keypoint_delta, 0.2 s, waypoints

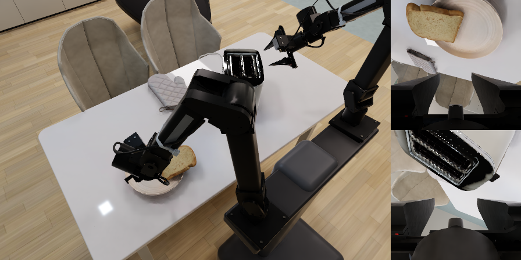R 287 628 886, -75 65 14, 26 47 -84, 65. L -147 718 465, -15 75 64, -80 29 -52, 54. Camera 911, -1 77 63, 100 1 0

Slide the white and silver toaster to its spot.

R481502519505526473531519491 L466518504533514492521510483
